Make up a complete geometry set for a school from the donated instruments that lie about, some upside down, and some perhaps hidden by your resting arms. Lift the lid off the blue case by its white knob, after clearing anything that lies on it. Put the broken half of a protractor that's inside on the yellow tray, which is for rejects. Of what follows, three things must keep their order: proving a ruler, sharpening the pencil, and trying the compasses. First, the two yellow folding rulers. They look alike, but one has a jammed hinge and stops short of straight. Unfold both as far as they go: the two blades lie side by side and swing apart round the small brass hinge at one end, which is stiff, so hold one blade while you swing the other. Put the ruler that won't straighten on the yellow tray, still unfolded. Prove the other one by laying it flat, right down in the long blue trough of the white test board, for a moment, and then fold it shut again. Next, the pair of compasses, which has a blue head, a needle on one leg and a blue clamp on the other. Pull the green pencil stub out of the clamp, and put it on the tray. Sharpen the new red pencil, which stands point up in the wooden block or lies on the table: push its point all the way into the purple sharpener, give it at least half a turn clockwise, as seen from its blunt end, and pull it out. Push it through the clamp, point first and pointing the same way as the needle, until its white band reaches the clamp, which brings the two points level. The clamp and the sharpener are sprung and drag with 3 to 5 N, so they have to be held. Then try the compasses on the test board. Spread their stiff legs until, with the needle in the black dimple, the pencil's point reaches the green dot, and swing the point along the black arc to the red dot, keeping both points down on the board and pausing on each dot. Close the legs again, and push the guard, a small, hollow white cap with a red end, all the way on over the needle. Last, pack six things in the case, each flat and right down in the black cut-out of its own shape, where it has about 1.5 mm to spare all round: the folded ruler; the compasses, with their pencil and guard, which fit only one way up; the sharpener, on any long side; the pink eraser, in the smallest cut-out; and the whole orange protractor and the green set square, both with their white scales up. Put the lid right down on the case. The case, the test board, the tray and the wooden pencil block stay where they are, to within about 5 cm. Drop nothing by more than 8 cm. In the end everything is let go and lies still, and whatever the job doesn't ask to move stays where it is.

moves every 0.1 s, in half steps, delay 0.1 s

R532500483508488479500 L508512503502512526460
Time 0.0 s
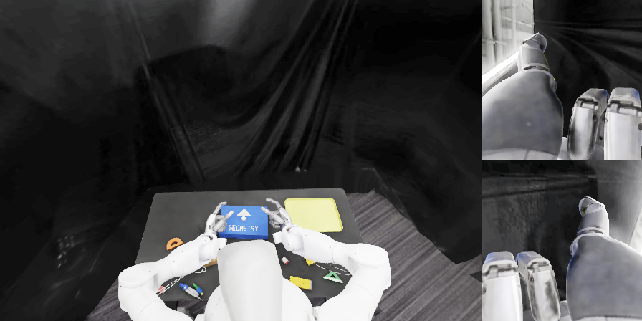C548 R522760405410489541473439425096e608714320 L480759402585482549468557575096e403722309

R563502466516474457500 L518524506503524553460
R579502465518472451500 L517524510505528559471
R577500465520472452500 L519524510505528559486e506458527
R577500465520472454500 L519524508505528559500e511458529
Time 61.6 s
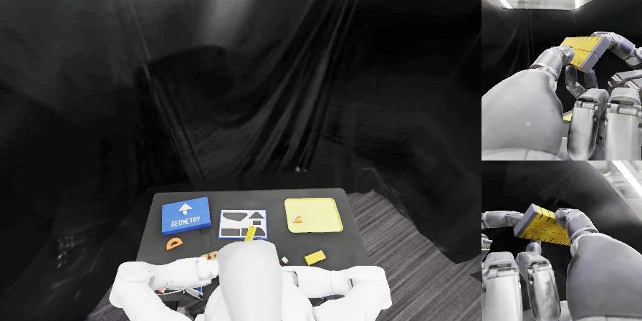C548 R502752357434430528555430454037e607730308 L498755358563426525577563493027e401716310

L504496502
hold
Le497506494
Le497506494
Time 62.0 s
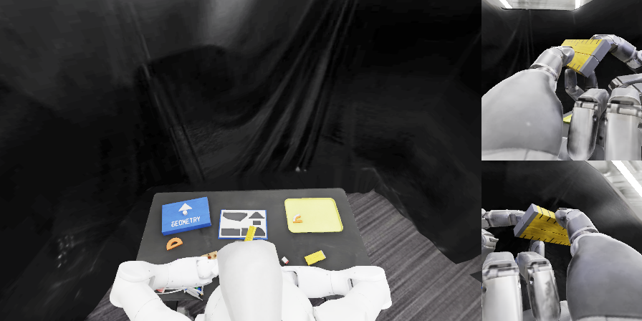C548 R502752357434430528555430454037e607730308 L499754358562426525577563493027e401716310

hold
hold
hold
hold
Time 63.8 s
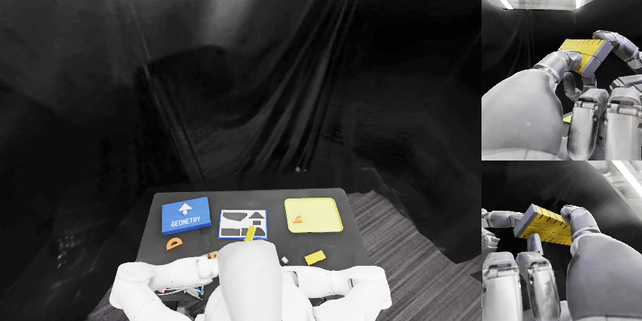C548 R502752357434430528555430454050e607730308 L499754358562426525577563493009e400716310

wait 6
R512512495
R523524490
R527532488
R529532487e512518459
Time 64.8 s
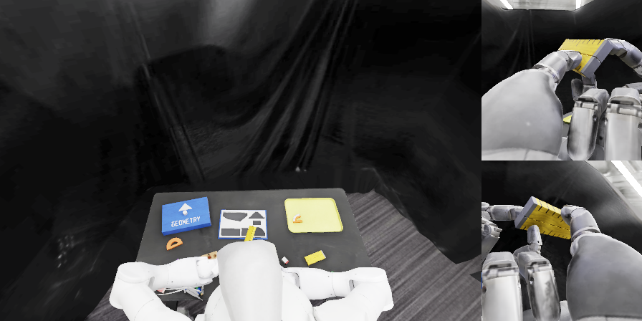C548 R505756356434430528555430454050e609731306 L499754358563426525577563493009e400716309

R520522504497506486500e518510461 L495504514512482525494
R508518521495512471500 L490508525524466548494
R501508528497512472500 L488510525527464555494
R503506530497510472500 L492512521527464557494
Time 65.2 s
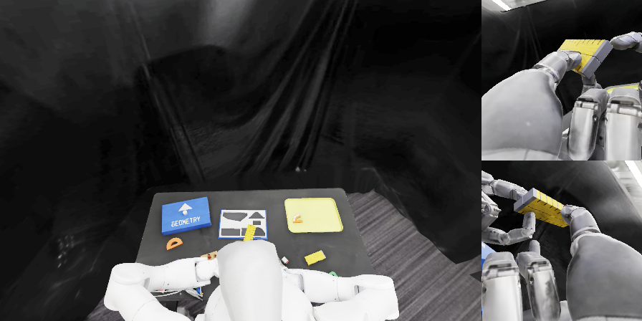C548 R509760358427440533542423452051e611731301 L498756361575440528559580512009e398713308

R503506528497510472500e510500483 L492512521527464557494
R503506528499512472500e506506478 L492512521527464557494
R503510528497512470500 L492512521527466557494e501522490
R503508528497512470500 L494510520527466557494e501558470
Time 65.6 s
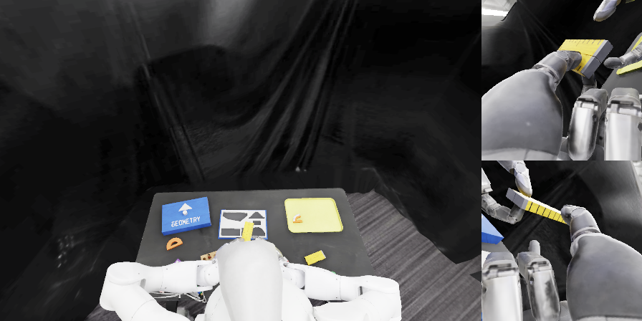C548 R509761365419458541520415451051e613730300 L496759366586469542513590541009e396710307

R503502516499506484500 L495508510513480529494
Re499506492 L500504500
Re499508490
hold
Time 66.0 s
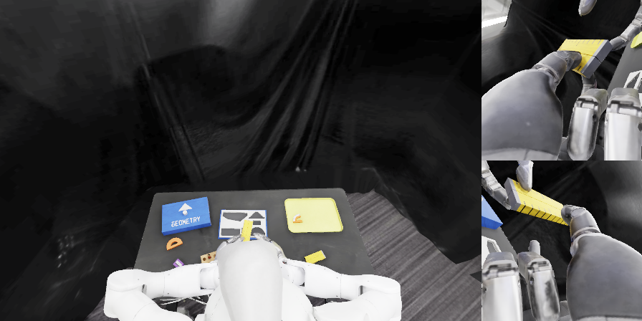C548 R510762367417466544509413451051e613730300 L495760368585481550491587549009e396717304

hold
hold
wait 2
R487496507500500500476
R474490516502500498476
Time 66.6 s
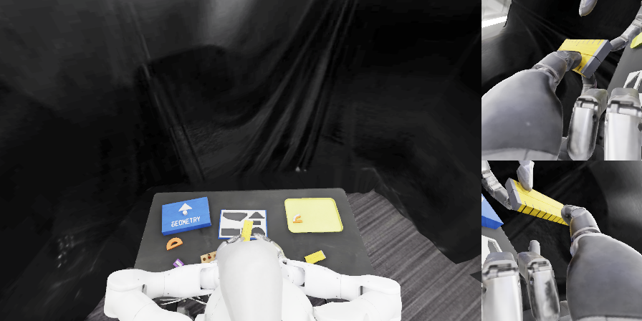C548 R509762368417467544509413451044e613731300 L495760368585481549491587549009e396717304

R470488515502500498493
R473488514e480522502
R479492510e484522495
R485496507
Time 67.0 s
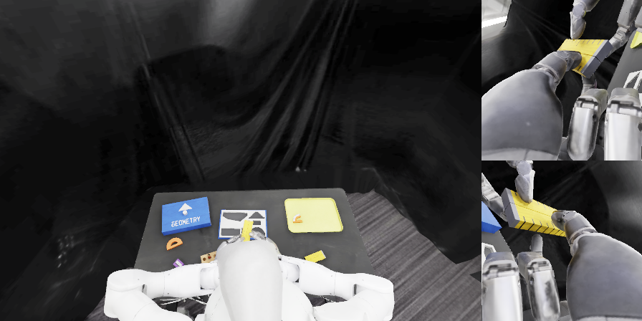C548 R504760371416467544508414450027e609734302 L495760368585481549491587549009e396717304

R491496505
R496496504
hold
Re499508492
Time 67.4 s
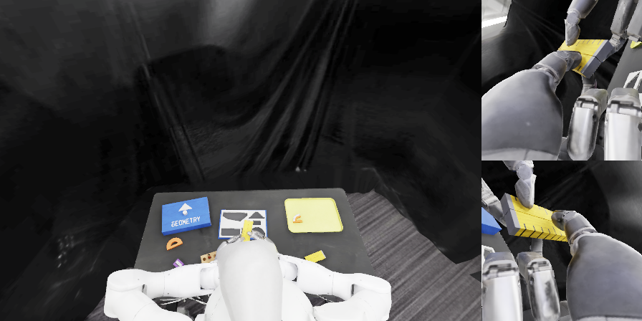C548 R502759372416467544508414450027e608735302 L495760368585481549491587549009e396717304

Re499508492
hold
hold
hold
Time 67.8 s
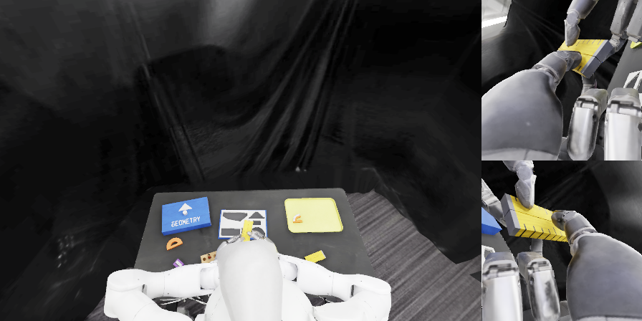C548 R502759372416467544508413451027e608736301 L495760368585481549491587549009e396717304

hold
R500502500500500500472
R500502500500500500472
R500500500498500500494
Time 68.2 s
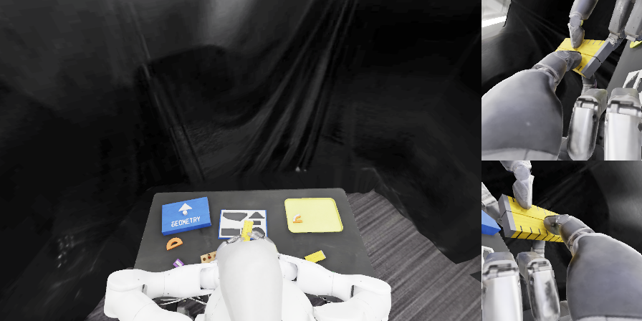C548 R502759372417467544508414450009e608736301 L495760368585481550491587549009e396717304

R500500500498500500494
R500502500500500500494
hold
hold
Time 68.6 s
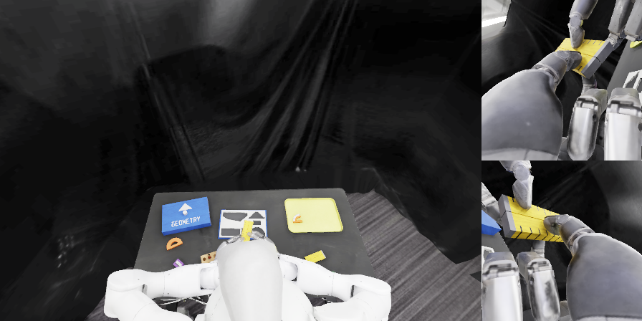C548 R502759372417467544508413451008e608736301 L495760368585481550491587549009e396716304

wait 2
R506504503507490495494 L490500505505512509494
R512508505513478487494 L479500510509524515494
R513508507514476483494 L476500516509526517494
R513506507514478483494 L476500518510526519494e483476484
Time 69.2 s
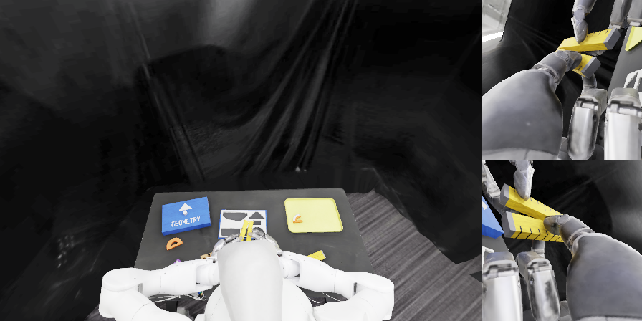C548 R503760372411470533509416446008e610732303 L493760369591486538491584553009e394712303

R513504509516478483494 L476498518510526519494e485480485
R511506509516476483494 L476498518508524519494
R511502509516478483494 L478496520508524521494
R511502509514478483494 L480496520508524521494
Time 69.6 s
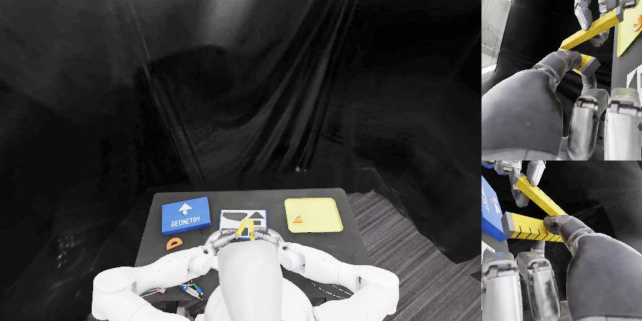C548 R506761374403479514508422438008e612726306 L489759373598497518491578561009e392706302

R511500511514478481494 L480496520510522521494
R511498511516478481494 L480494520510522523494
R509498511516480481495 L482494520508522523494
R509498511516480481495 L484494523508520523494
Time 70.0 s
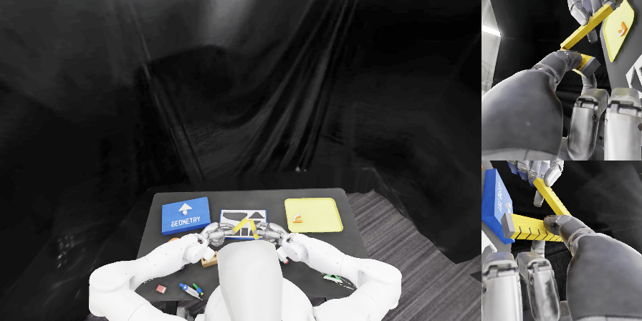C548 R508762376400492498507427432008e613722309 L485758376599510502491573568009e391701303

R509496511516480481495 L486492523510520525494
R509494513514480479495 L486490523510520525494
R507494513514480479495 L486490521510520525494
R507492511516482479495 L486488521510518525494
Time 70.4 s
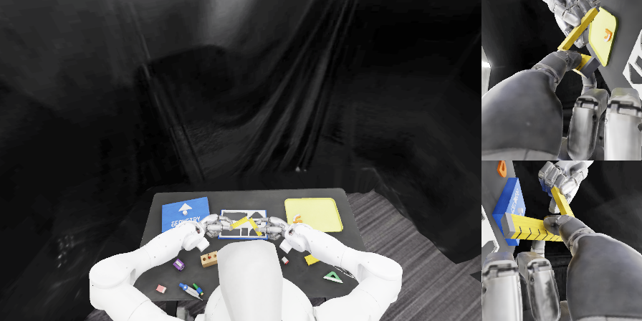C548 R511762379402511482507434425008e613718313 L483755380594530484492565575009e393695307

R507492511514482479495 L488488521510518527494
R507492513514482477495 L490488521510518527494
R505492512514484477495 L492486521510516527494
R505492510514486479495 L492488519510514525494
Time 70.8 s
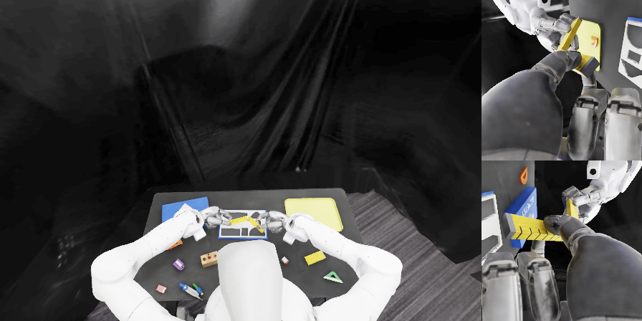C548 R512761382409529472506442419008e612714316 L482752384583549474492558581009e396690311

R503494506509490487495 L495494514507508517494
R504494504507492487495 L495494512505508516494
R504494504510490483495 L495492514506510519494
R503494506509490485495 L495490516509508517494
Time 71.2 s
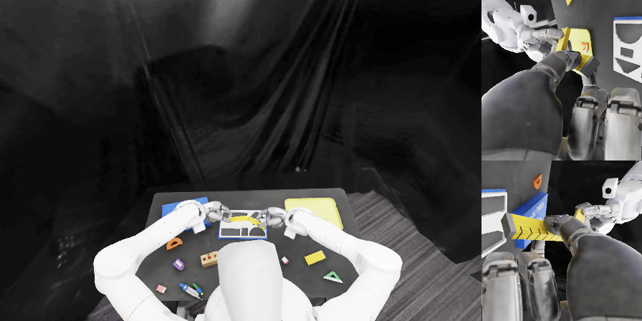C548 R513760384415543468506448415008e611711319 L482750386573561469493552585009e399686314

R502494504507490485495 L495492514507506517494
R502494504507492485495 L497492512506506519494
R502496504507492487495 L497492512507506517494
R502496502505492488495 L495494510505506512494
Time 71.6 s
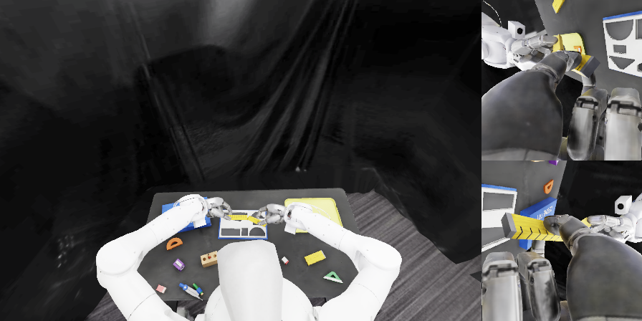C548 R514759385422553467505452412008e610708320 L482748387564570467492548588009e401683316

R502496502505494488495 L497494510505504512494
R502498502505496488495 L497494508505504512494
R502498502505496490495 L497494508505504510494
R502498502505494490495 L497496508503502510494
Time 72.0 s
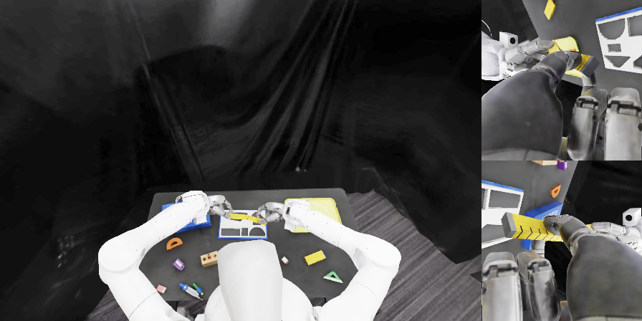C548 R514757386428561466505456411008e609706322 L482746388555577467493544590009e404680317

R502498502505494490495 L497496508503502510494
R502498502505496490495 L497494508505502510494
L497498506503500506494
R502496502505494486495 L501492508505506514494
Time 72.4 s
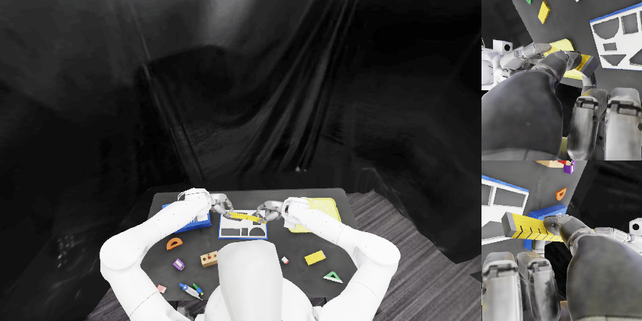C548 R514757387433566466505458409008e608705323 L482745389549581467493541591009e405678318

R503492506510490475495 L503486510510510527494
R502494504507494485495 L501490508507506517494
L500498504
Re500490502
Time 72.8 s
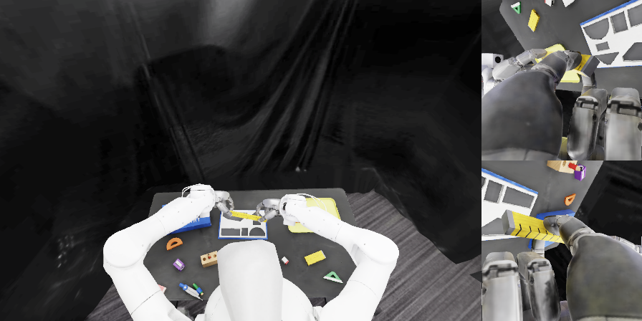C548 R514756388442574467505462407008e607702325 L483743390537587468493537593008e409674320

Re500490502
L498500504
L498500504
hold
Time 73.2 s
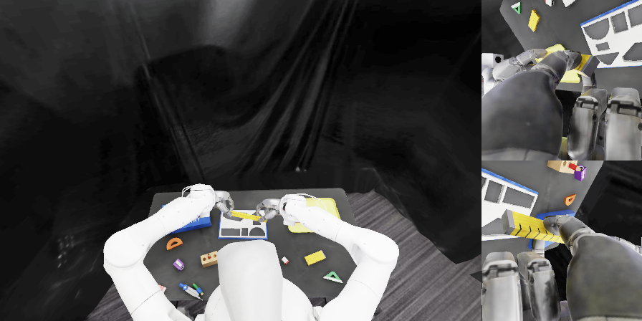C548 R514756388442574467505462407008e607702325 L483743390537587468494537593008e409674320

hold
hold
hold
hold
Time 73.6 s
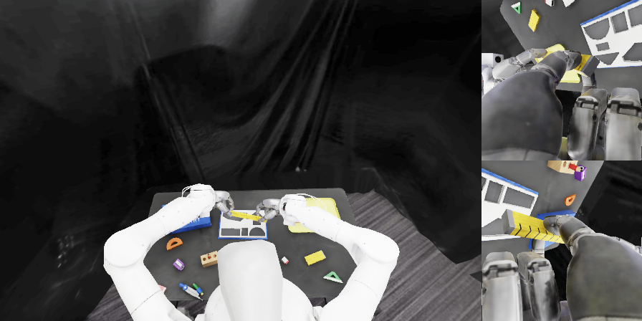C548 R514756388442574467505462407008e607701325 L483743390537587468494537593008e409674320

L498500502502498500518
L498500500502498500518
L498500500500500500511
hold
hold
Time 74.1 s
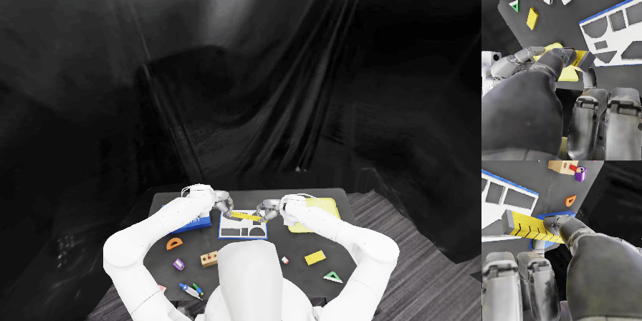C548 R514756387442574467505462408008e607701325 L482743391538587469492536593020e409674320

hold
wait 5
L493484505500500500515
L487468511500500500515
L485460515500500500507
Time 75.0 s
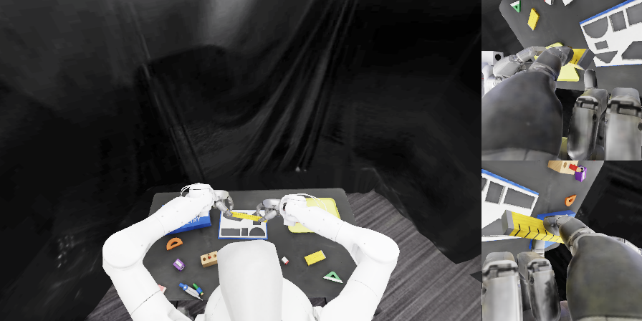C548 R514756387442574467505462408008e607701325 L482741391538587469493536593031e409674320

L485462515
R496498500525490494495 L502490502489492491500
R492498497551482487495 L519520490478482480500
R492498497556480485495 L523532488474480478500
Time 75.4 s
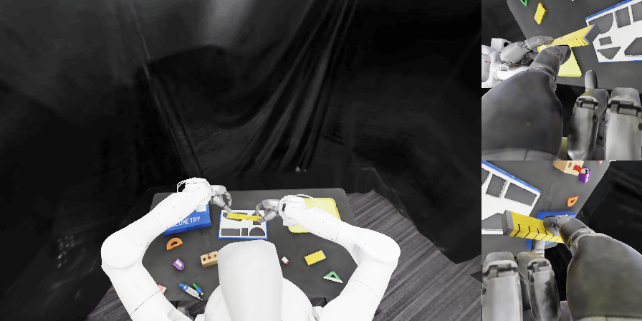C548 R514756388444578471507470405008e607701325 L480736393541585467492540591034e409672319

R492498497555480487495 L521530490474480478500
R492498497555480487495 L523528488474480478500
R492500497556480485495e506488497 L523528488472480479500e507514509
R492500497556480485495e504488498 L523530488472480479500e507514509
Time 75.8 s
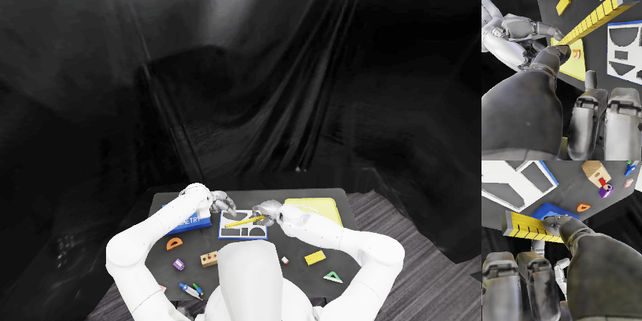C548 R511755387457590505524517404008e610700323 L486743390563565458487562577034e408679321

R492498499555480487495 L523530488474482478500
R492498499555480487495 L521532488474480478500
R492500497556480485495 L523530488474480478500
R496502498529490493495 L513516493485490489500
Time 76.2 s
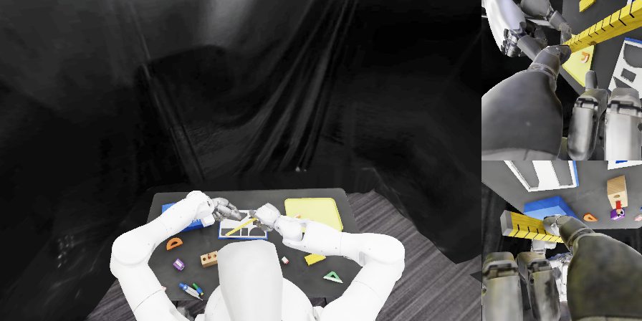C548 R509754387464585538541551425008e611699322 L492749387579544458489579561034e409684323

L502504498e504494502
hold
hold
hold
